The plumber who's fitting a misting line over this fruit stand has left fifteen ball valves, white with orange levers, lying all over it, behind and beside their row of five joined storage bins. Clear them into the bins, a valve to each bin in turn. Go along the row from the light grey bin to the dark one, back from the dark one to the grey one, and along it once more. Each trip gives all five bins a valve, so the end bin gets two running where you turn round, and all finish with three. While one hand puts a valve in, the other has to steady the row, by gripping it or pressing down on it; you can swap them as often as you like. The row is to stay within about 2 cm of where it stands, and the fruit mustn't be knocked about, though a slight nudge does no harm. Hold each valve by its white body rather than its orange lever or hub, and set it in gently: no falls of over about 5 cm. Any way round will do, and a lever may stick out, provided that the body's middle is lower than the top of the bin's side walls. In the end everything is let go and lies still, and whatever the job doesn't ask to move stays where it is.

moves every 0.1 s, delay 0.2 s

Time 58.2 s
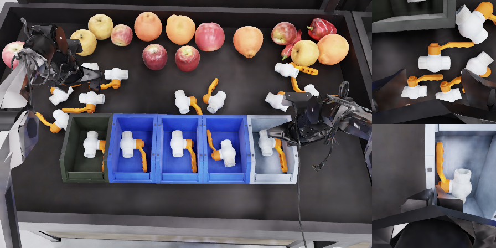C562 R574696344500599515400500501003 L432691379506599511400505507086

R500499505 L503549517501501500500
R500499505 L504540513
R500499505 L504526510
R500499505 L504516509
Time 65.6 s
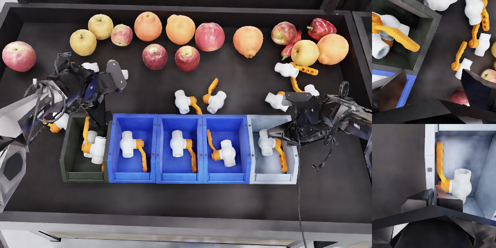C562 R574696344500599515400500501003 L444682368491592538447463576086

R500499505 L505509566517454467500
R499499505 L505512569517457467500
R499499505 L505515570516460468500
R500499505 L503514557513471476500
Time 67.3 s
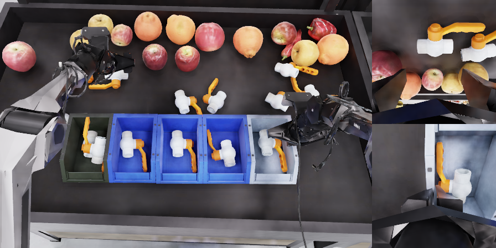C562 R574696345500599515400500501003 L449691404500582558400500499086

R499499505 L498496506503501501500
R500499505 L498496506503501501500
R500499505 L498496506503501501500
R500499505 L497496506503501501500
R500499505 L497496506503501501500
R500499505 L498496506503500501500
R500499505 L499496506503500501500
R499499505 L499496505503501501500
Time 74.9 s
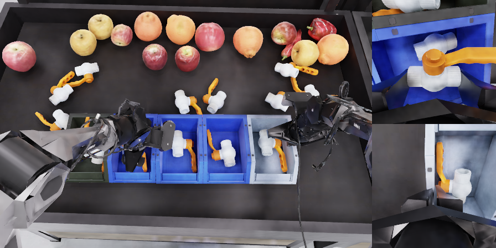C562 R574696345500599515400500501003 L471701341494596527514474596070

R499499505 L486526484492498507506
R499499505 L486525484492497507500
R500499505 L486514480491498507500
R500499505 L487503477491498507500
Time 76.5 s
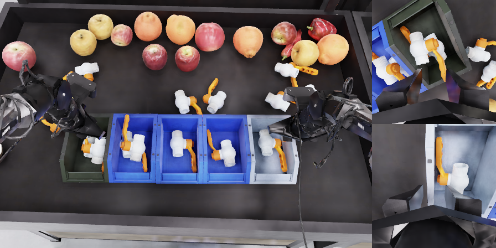C562 R572686347501598517400500501036 L436679342500599516405495531037

R457485548506525504500 L480528487487480495500
R450504557508531506500 L492525486487490496500
R449515560509532507500 L500523485488495497500
R450516561510530507500 L502523485488497498500
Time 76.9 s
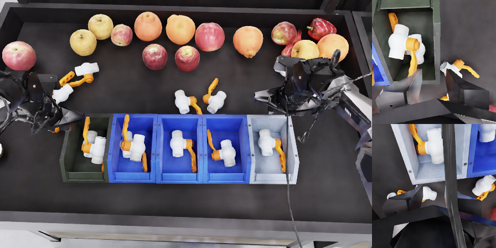C562 R559680363502597524403496523036 L426681344502599515400501503037

R461509550509522506500 L501523484488497498500
R472501538507515504500 L501523484488498498500
R487492522505508501500 L501522484488498498500
R497486511504505500500 L501522484488498498500
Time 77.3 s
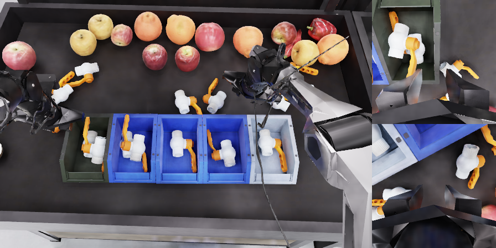C562 R543690378502596529413488547036 L427681344502599514400502502037

R502483505503503499500 L501523484488498498500
R502481505503502499500 L501523484488498498500
R502481505503501499500 L501523484489498498500
R503482504503501499500 L501522484489498499500
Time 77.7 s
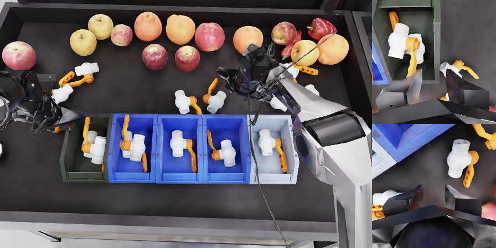C562 R542691380503596529415487550036 L427681344502599514400502502037

R503482504503501499500 L501522484489498499500
R502482504503501499500 L501522484489498498500
R502482504503501499500 L501522484489498498500
R502482504503501499500 L501522484488498499500
R502482504503501499500 L501522484488498499500
R502481504503501499500 L501522484489498498500
R502483504503500499500 L501522484489498498500
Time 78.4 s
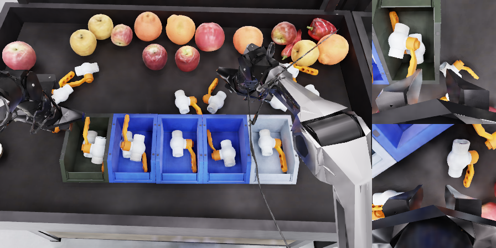C562 R543691380504596529415488551036 L427681344502599514400502501037

R502486503503500500500 L501522484489498499500
R501488502 L501523484489498499500
R501489502 L501523484489498498500
R500490502 L501522484489498499500
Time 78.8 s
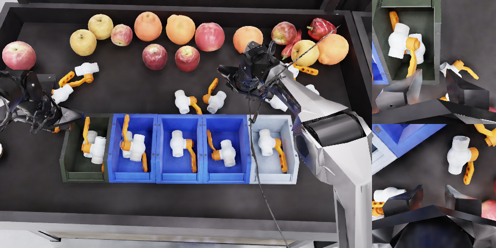C562 R543689381504595530415488551036 L427681344502599514400502501037

R500491502 L501522485489499499500
R501491502 L501522484489498499500
R500491502 L501522484489499499500
R500491502 L501522484489499498500
R500491501 L501522484489499499500
R501491502 L501522484489498499500
R501491502 L501523484489498498500
R501491501 L501522484489499499500
R500491501 L501522484489499499500
R500491502 L501522484489498499500
R500491502 L501522485489499499500
R500491502 L501522485489499499500
R500491502 L501522484489499499500
R493499506501501500500 L501522484489499499500
R486508510499501500500 L501523484489499499500
R475524519498501501500 L501523484489499499500
R467539524497501501500 L501522484489499499500
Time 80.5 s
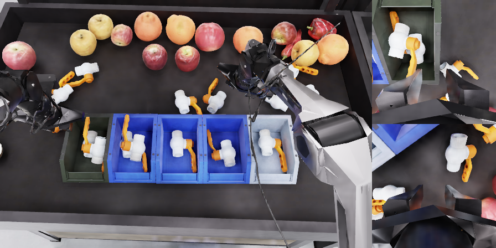C562 R541688383504595532415486551036 L427681344502599514400502501037

R475542520497501501500 L501522485489499499500
R485538514 L501522484489499499500
R495527509 L501523484489499499500
R500517508 L501523484489499499500
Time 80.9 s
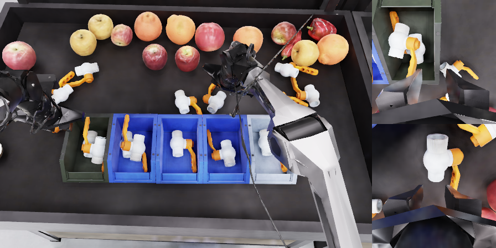C562 R533702390504596529415488551036 L427681344502599514400502501037

R501506505501501501477 L501522484489499499500
R502499504501501501477 L501522484489499499500
R502496503501501501486 L501522484489499499500
R502496503501501501486 L501523484489499499500
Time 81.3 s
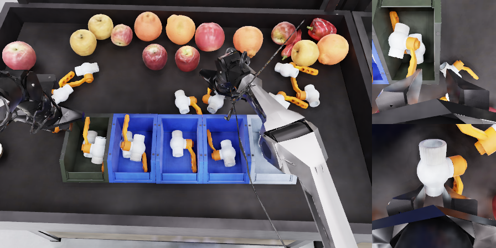C562 R532707391504596529415488551029 L427681344502599514400502501037

R502480505502501501486 L501523484489499499500
R502464508504501501490 L501519486490499499500
R500447503504501501490 L501517486490499499500
R498433498504501502490 L501516486491499499500
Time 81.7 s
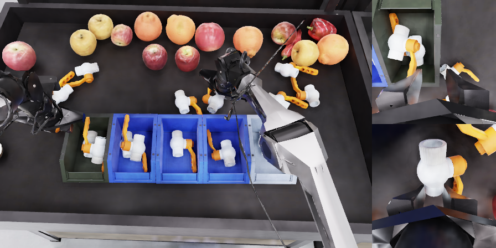C562 R532706391504596528415489552029 L427683343502599513400502501037

R496436497508500503490 L501516487491499499500
R495449495510499503490 L501515488492499499500
R496469498509499503490 L501515488492499499500
R496482502507499502490 L501515488492499499500
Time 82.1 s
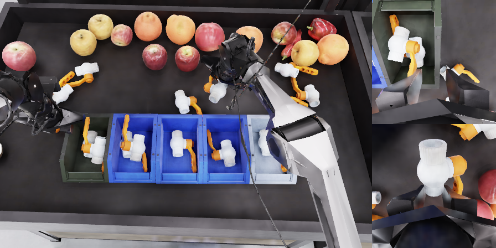C562 R532689390503594533416485552029 L427683343502599512400502501037

R497488505505500502490 L501515488492499499500
R498489505504500501490 L501515488492499499500
R498488505504500501490 L501512490493499499500
R498488505504500501490 L500508492495499499500
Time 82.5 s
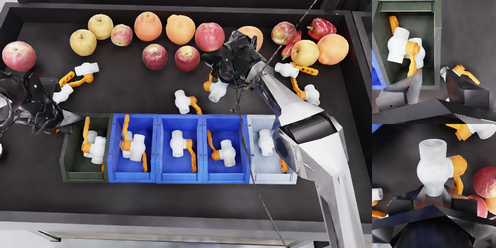C562 R532687389502594535416483551029 L427684342502599510400502501037

R497488505504500501490 L500504495497499499500
R497488505504499501490 L500502497
R497488505504499501490 L500502497
R497488505504499501490 L500502497
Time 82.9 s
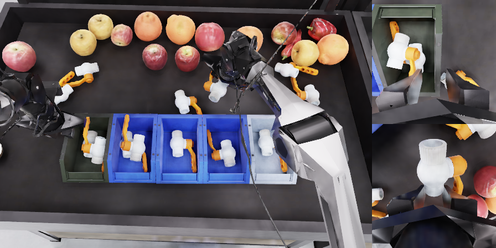C562 R532688389502594535416483551029 L427686341503600507400503500037

R497488505504500501490 L500502497
R497488505504500501490 L500502498
R497488505504499501490
R497488505504499502490
R498488506504499502490
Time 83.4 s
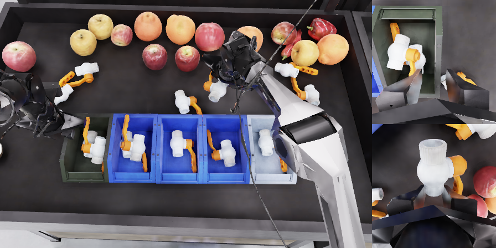C562 R532688389503593535416483551029 L427686340503600506400503500037

R498488506504500501490
R497487505503500501490
R497487505503500502490
R498488505503500501490
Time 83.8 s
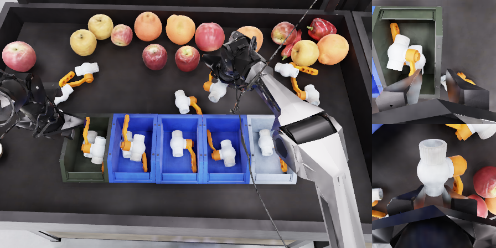C562 R532687389502593536416483551029 L427686340503600505400503500037

R498490504503500501490
R498490504503500501490
R498490504503500501490
R498490504503499501490
R498490504503499501490
R498490504503500501490
R499490504503500501490 L498505506507501502500
R499490504503500501490 L497510512514501503500
R493489495503498500490 L496521515513501503500
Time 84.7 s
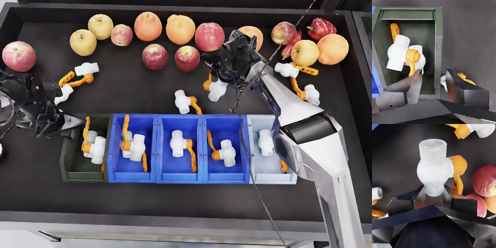C562 R532687390502593536416482551029 L427687340503600505400503500037

R487488485503496499490 L496526518511501502500
R473484466506490497490 L497524515507501502500
R461480452508485495490 L497521511504501501500
R453481441511480492490 L498511508503501501464
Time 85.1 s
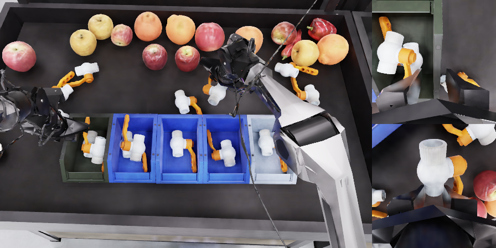C562 R530687383504594535413485548029 L426695343502599515400502500037

R450484436512477490490 L498504506503501501464
R453491434511477489490 L498500506504501501480
R455497434510479489490 L498498506504501501500
R466514448507486492490 L498498506504501501500
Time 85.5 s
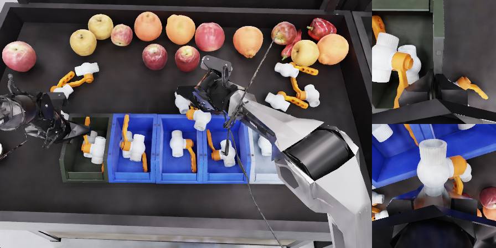C562 R514683361504589545403493524029 L426698343502599514400502500003

R476529461505493494490 L498499506504501501500
R489536480503498496490 L498499506504501501499
R500539493501500497490 L498498506504501501499
R505533499 L498498506504501501499
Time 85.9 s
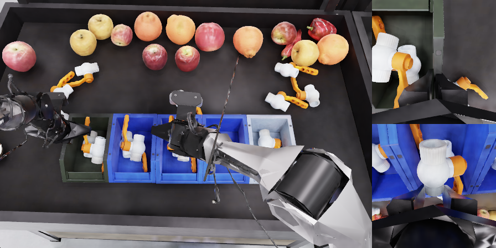C562 R503688345503586551401497511029 L426698343502599514400502500003

R507526501501500497490 L498499506504501501499
R508519500500501497514 L498498506504501501499
R509515499499501496509 L498498506504501501499
R509511498499501496505 L498498506504501501499
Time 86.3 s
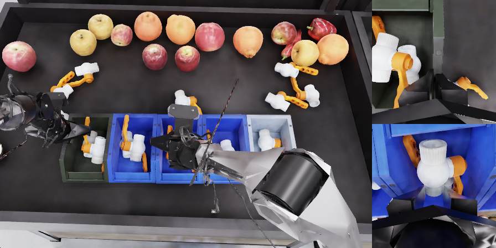C562 R503696345503586551401497511031 L426698343502599514400502500003

R509510498499501496500 L498498506504501501499
R509502494499501495500 L498498506504501501499
R510494489499501495500 L498499506504501501499
R510482496499501496500 L498499505503500501499
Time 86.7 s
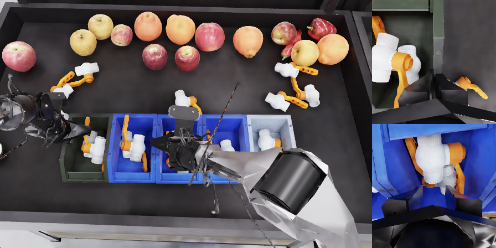C562 R503697345503586551401497512037 L426698343502599514400502500003

R510472503499501496500 L499498505
R512475529500496494507 L499499505
R514480552501491493507 L499499505
R516487571504484491500 L499499505
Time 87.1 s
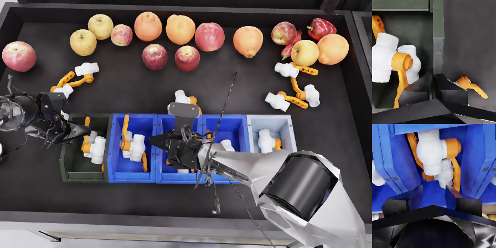C562 R502689345502586551401496510040 L426698343502599515400502500003

R516495577505478489500 L499499505
R514504576505477488500 L499499505
R509507574506477490500 L499499505
R507508557505483493500 L499498505
